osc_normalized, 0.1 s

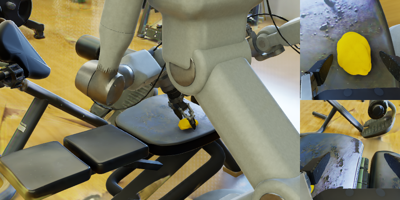R 312 -333 172, 80 21 -56, 28 -96 4, 100. L 221 -165 12, -6 -42 -91, -99 13 0, 85. Camera -795 776 720, 73 -55 -41, -60 -80 0

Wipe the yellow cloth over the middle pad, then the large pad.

[0.000, 0.000, 0.000, 0.000, 0.000, 0.000, -1.00, 0.015, 0.043, 0.105, 0.013, 0.002, -0.010, -0.71]
